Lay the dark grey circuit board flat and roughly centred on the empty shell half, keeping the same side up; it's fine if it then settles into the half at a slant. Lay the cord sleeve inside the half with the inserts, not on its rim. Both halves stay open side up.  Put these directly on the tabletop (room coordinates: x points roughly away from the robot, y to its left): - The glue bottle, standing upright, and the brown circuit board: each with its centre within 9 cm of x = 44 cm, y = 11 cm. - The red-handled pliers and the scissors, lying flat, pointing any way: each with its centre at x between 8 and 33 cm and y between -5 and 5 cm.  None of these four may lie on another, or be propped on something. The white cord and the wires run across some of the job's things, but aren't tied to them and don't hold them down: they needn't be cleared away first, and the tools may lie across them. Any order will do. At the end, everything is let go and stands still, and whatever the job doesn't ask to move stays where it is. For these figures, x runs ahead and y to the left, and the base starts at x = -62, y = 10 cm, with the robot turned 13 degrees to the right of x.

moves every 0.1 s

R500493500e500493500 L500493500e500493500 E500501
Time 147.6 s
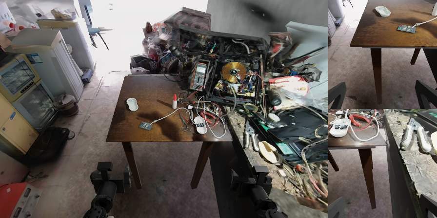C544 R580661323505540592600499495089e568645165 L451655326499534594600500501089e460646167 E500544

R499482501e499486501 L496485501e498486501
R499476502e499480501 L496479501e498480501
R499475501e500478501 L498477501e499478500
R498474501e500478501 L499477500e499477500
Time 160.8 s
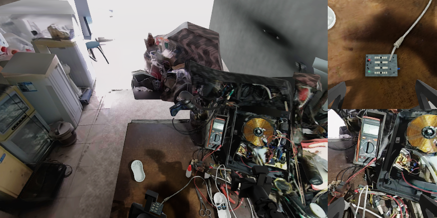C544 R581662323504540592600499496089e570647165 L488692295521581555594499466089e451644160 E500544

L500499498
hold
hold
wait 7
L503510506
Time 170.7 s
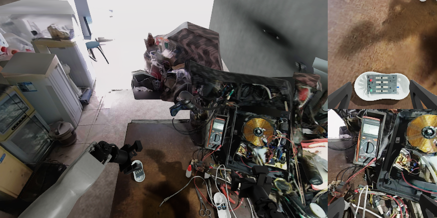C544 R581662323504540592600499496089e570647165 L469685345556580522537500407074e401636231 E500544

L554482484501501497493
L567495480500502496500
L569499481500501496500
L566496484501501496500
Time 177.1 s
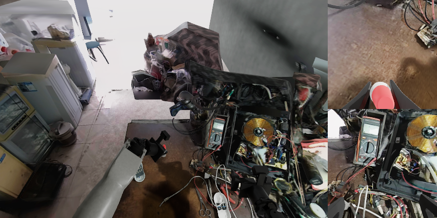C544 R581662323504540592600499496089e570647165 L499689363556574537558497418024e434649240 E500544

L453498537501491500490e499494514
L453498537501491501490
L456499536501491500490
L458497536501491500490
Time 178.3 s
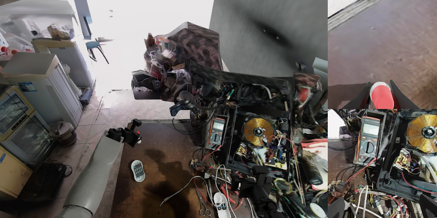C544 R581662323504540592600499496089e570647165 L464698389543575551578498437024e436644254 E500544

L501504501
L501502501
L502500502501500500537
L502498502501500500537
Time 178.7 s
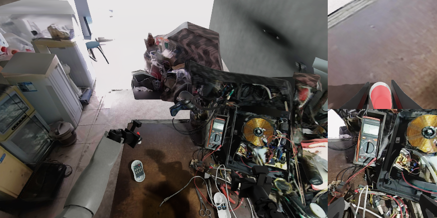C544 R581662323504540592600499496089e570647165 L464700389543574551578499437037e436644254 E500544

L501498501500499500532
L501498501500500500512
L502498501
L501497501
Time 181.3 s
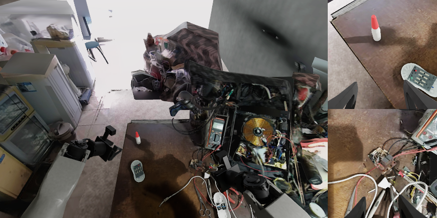C544 R553675329468574559587499549039e620644200 L442674355542574553579499438059e412644218 E500544

R554564485455476472500e645341683 L474501437e481490437
R570565482456480471500e636341667 L480499445e485489446
R587564481459485469500e627342652 L482499454e488489454
R599562481462489469500e617348635 L490501472e492492472
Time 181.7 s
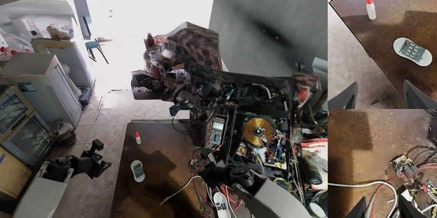C544 R541676329460577549579503561039e630638218 L434674338542574552579499439059e407642202 E500544

R608560482464493469500e607355618 L498502488
R615556483467496470500e598363603 L503498500
R620552485470499471500e588372588 L500496502
R621547488473502472500e579381574 L500497501
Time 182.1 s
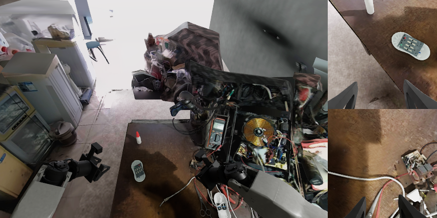C544 R539681327461584537573504568039e639629232 L434674336542575552579499438059e407641200 E500544

R619542490476504474500e570392561 L500497501
R614535493479506476500e561403549 L500498500
R606528495482506479500e552415539
R595521498486507482500e543428529
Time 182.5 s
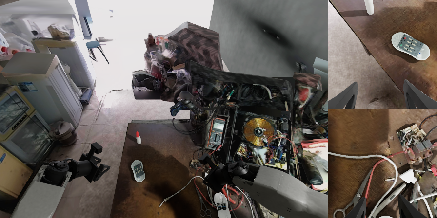C544 R550688324469591527572504569039e648616241 L434674336542574552579499438059e407641200 E500544

R581514501489507485500e534441521
R565508503493506489500e525454514
R547501506496505492500e517468508
R526496508499503496500e509483504
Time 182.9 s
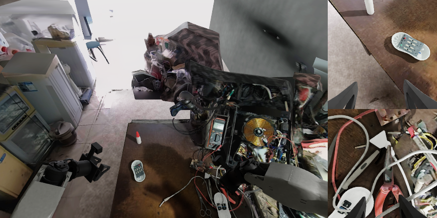C544 R569692324482596520576501565039e655604245 L434674336542574552579499438059e407641200 E500544

R508494508
R498498501
R498499498
R499499499
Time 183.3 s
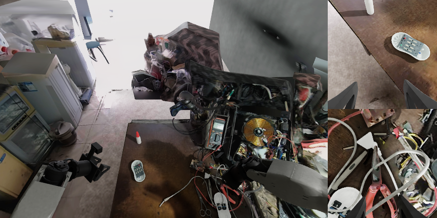C544 R571691326483596521577500564039e655604246 L434674336542574552579499438059e407641200 E500544

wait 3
R494510503500498500500
R489521506500497499500
R485527508500496500500
R486525510500497500500e486504521
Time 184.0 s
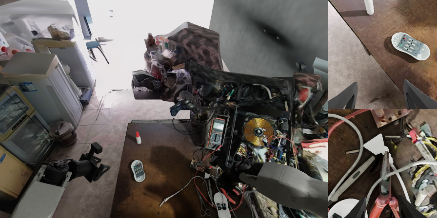C544 R566701325482597519574501567039e652607249 L434674336542574552579499438059e407641200 E500544

R492519508e491498520
R496510514
R498506513
R499507506
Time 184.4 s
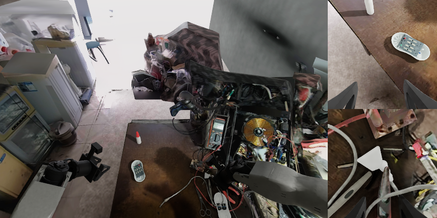C544 R564705330482596520574500567039e649607254 L434674336542574552579499438059e407641200 E500544

R499507500e499493509
R498505500e500490511
R499499503501500500492
R499496506502500500492
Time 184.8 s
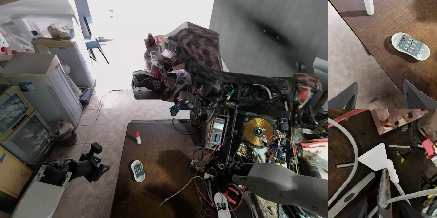C544 R564708329482596520573500568033e648606257 L434674336542574552579499438059e407641200 E500544

R498497501500500501465
R499497501500500500470e501494504
R500497502500500500484e500494504
R500498500500500501485
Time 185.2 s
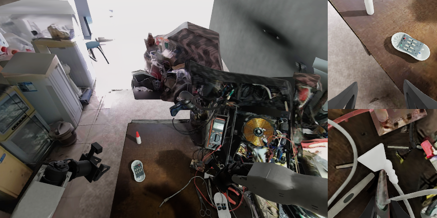C544 R563708329482596520573499568016e648605258 L434674336542574552579499438059e407641200 E500544

R500498500500500500485
R503497500
R506497499
R508496499
R509496498
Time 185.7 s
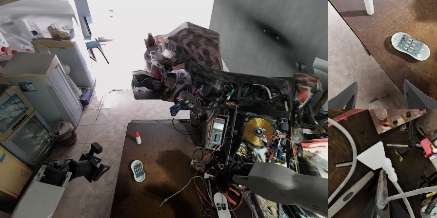C544 R565708328482596520573500568016e649604257 L434674336542574552579499438059e407641200 E500544

R509486498e509484500
R505477498e511481501
R503468503
R504463510
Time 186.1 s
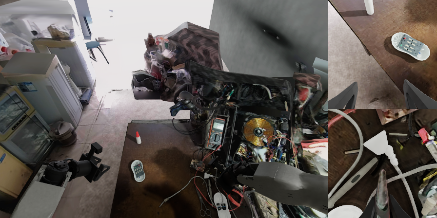C544 R566701326482597518573501568016e652600257 L434674336542574552579499438059e407641200 E500544

R505466506
R505472500
R504484500
R502492502e503491502
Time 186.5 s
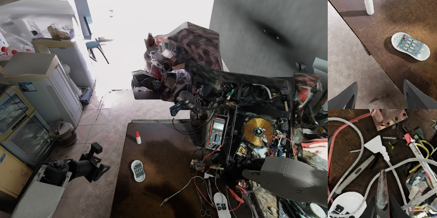C544 R567693326482597519573500568016e655596256 L434674336542574552579499438059e407641200 E500544

R501496502e501493503
R501495504
R501495504
R501496503
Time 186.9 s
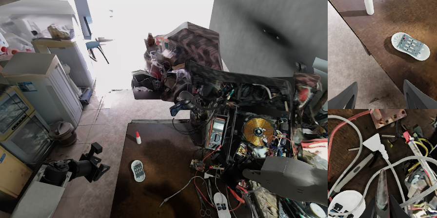C544 R568693326482597518573500568016e655595256 L434674336542574552579499438059e407641200 E500544

R500496502
R500497501
R499498500
hold
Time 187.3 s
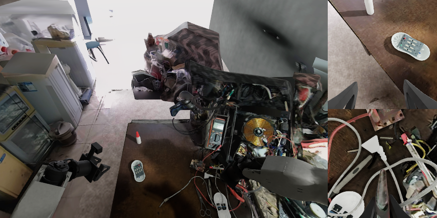C544 R568693327482597519573500568016e655595257 L434674336542574552579499438059e407641200 E500544

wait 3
R489496504
R476493507
R458492513500498501490
R445491516500496501490
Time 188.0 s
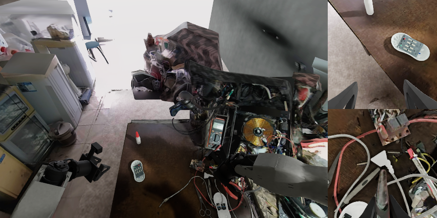C544 R558691330482596519573500569016e650598262 L434674336542574552579499438059e407641200 E500544

R441496516500496501490e465511539
R441500517500497501490e462509540
R444500521
R443500522501497500490
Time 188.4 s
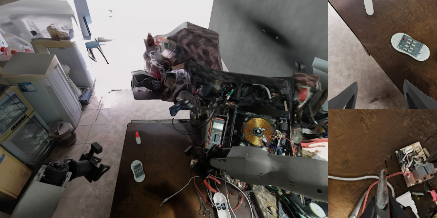C544 R539692335481596518571501570016e638603274 L434674336542574552579499438059e407641200 E500544

R442503518500497500490
R442504516500497500490e453506533
R442504515500497500490e452502532
R442501519501497500490
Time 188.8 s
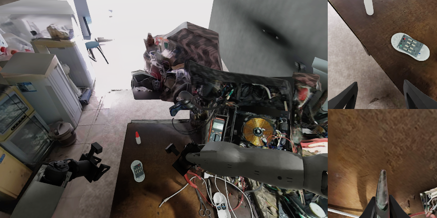C544 R516695342481597517568501573016e618607286 L434674336542574552579499438059e407641200 E500544

R444502520501497501490
R446506517500497501490
R465516509
R483524505501498499490 L500498501
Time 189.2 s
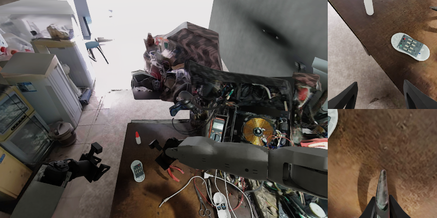C544 R497698348479596517566501575016e602610293 L434674336542574552579499438059e407641199 E500544

R496524499e488502502
R503520501
R502513502 L500498500
R500509502
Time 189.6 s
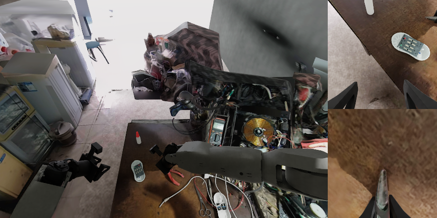C544 R500707347480597517566500575016e599612293 L434674336542574552579499438059e407641200 E500544

R498504501
R498504499
R499503499500499501525
R500501500500499500525
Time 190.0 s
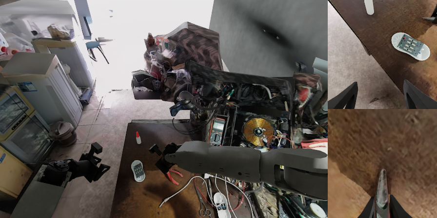C544 R498707348479596518566500576027e598612293 L434674336542574552579499438059e407641200 E500544

R501500500500500500521
hold
R501501498
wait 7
R500494500
R500489500
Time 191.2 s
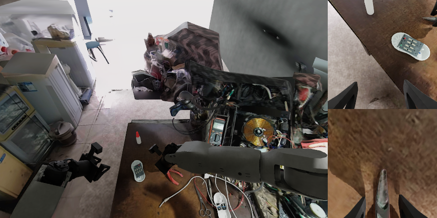C544 R498707348479596518565500576039e599612293 L434674336542574552579499438059e407641200 E500544

R500481500
R500473500500501500500
R506462496501507501500
R510453492504511502500
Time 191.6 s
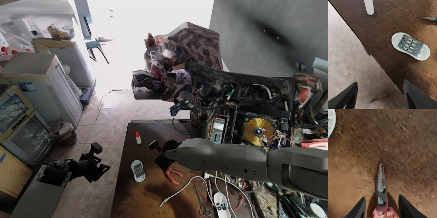C544 R499695348480595522570498571039e604611291 L434674336542574552579499438059e407641200 E500544

R526469471504513504500
R540492453503513503500
R552508440501514502500e557504460
R553508439501514503500e556502456
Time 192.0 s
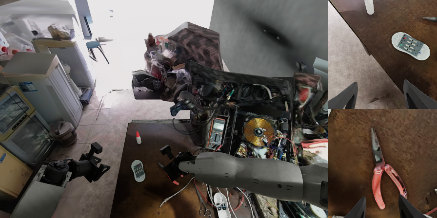C544 R512691332481593531582498558039e621613280 L434674336542574552579499438059e407641200 E500544

R550500446503514503500
R548495451504515503500
R548497448504514503500
R548499448503514503500e543498444
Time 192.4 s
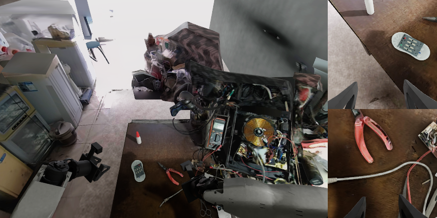C544 R529689315484590541591498540039e639612263 L434674336542574552579499438059e407641200 E500544

R547501449503513502500e539496443
R547502448503514502500e538491442
R532512466502512502500
R520522487501511501500
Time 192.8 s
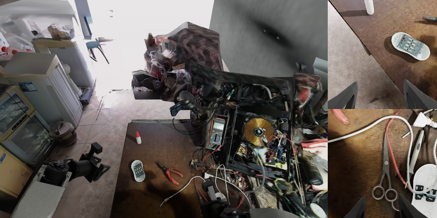C544 R544691299487588546596500527039e650611246 L434674336542574552579499438059e407641200 E500544

R505515501501507500500
R496501503
R497498499
R498499497e500498502
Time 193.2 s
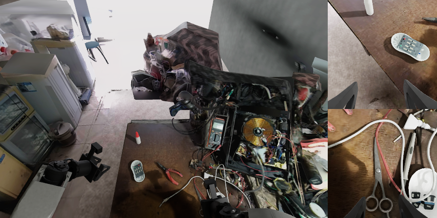C544 R545694303490586549598500520039e649615242 L434674336542574552579499438059e407641200 E500544

R498502494e501495506
R499500496e501493509
R500494505
R500493508
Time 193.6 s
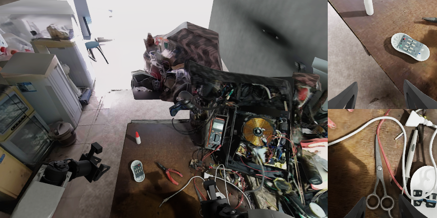C544 R545693304490586550598500520039e649615242 L434674336542574552579499438059e407641200 E500544

R499501495e501495504
R499507486497499499500e501493507
R499501495e501492510
R501491513
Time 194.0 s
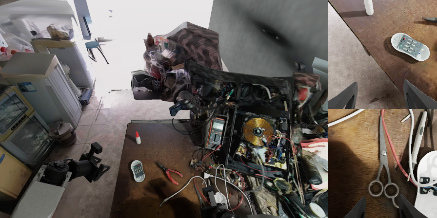C544 R545696299490588546598500521039e649615242 L434674336542574552579499438059e407641200 E500544

R500489515504501500500
R500502494
R499507486497499499500e501495503
R500502494e501494507
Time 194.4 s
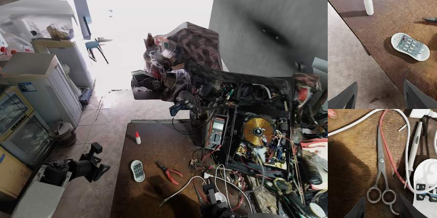C544 R545697298490588546597500522039e649615241 L434674336542574552579499438059e407641200 E500544

R500493508
R500490513503502500500
R500501497e500496503
R500507487e501495505
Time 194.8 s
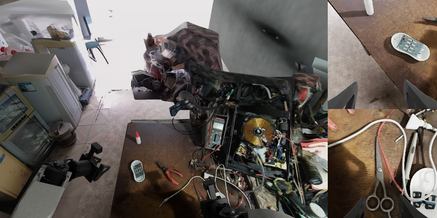C544 R545696300490587547598500522039e649615242 L434674336542574552579499438059e407641200 E500544

R500500498
R500492511
R500497502e501495505
R500505490e502493508
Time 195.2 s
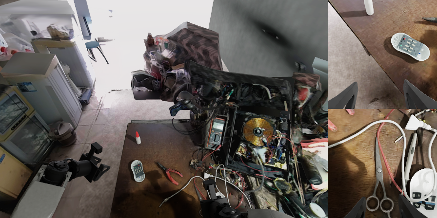C544 R545695300490587547598500521039e649615242 L434674336542574552579499438059e407641200 E500544

R500500497
R500491512503501500500
R500497503e500495505
R499504492e501494507
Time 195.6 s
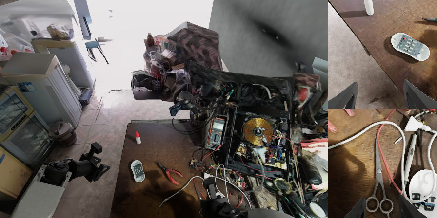C544 R545695301490587548598500521039e649615242 L434674336542574552579499438059e407641200 E500544

R500501495e501494506
R500494507
R500494508
R500500497
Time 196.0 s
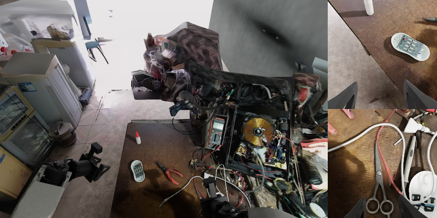C544 R545693303490586550598500520039e649615243 L434674336542574552579499438059e407641200 E500544

R500503491e501495504
R500502495e501494506
R500495506
R499492510
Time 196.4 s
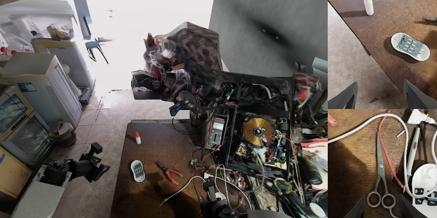C544 R545695301490587548598500521039e649615243 L434674336542574552579499438059e407641200 E500544

R500499498
R500505490e501495504
R500502494e501494506
R500494507
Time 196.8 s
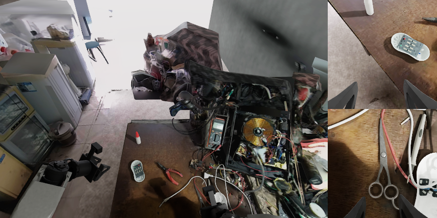C544 R545696299490588547598500521039e649615242 L434674336542574552579499438059e407641200 E500544

R500491512
R500500497e500496503
R500506488e501495504
hold
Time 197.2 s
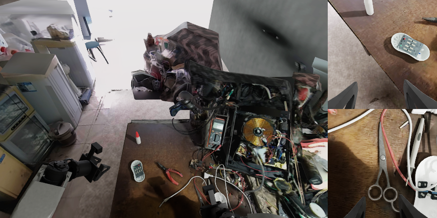C544 R545697298490588546597500522039e649615242 L434674336542574552579499438059e407641200 E500544

R500493509
R500496505
R500500497
R500501495e501496503
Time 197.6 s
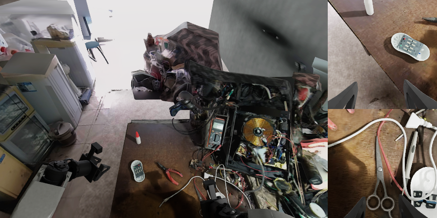C544 R545695301490587548598500521039e649615242 L434674336542574552579499438059e407641200 E500544

R500501496e501495505
R500497503
R499493508
hold
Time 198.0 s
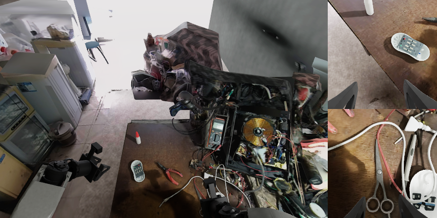C544 R545693303490586550598500520039e649615243 L434674336542574552579499438059e407641200 E500544

R500503493e501496504
R500502495e501495505
R500496503
R500493509
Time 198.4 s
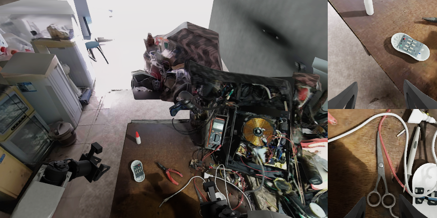C544 R545694302490587549598500521039e649615243 L434674336542574552579499438059e407641200 E500544

hold
R500503493e501495504
R500501496e501495505
R500496504
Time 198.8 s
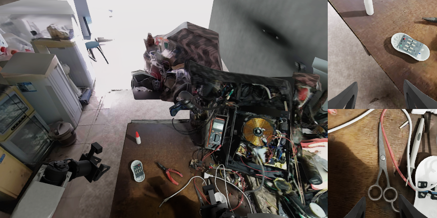C544 R545697298490588546598500522039e649615242 L434674336542574552579499438059e407641200 E500544

R500493509
Re500496503
R500503492e501495504
R500501496e501495505
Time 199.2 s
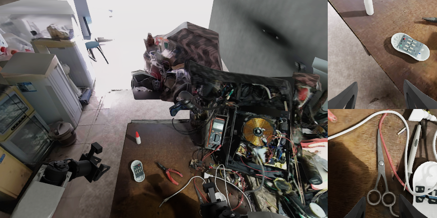C544 R545696299490588547598500522039e649615242 L434674336542574552579499438059e407641200 E500544

R500496504
R500493509
Re500496503
R500503493e501495504
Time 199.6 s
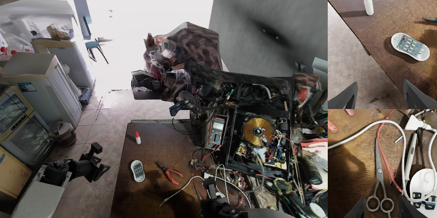C544 R545694302490587549598500521039e649615242 L434674336542574552579499438059e407641200 E500544

R500501495e501495505
R500497501e501495506
R500496504
R499496504
